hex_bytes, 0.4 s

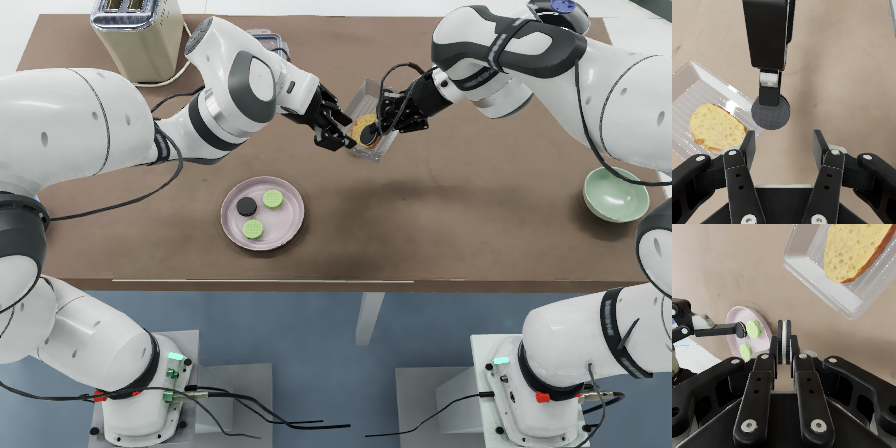R 89 756 594, -67 75 -2, 75 67 1, 13. L 29 741 572, 67 74 6, 12 -3 -99, 55. Camera 911, 1 89 45, 100 -1 0

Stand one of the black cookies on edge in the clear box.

A258238525F98AE961D9258386879D8CB62A6605D8
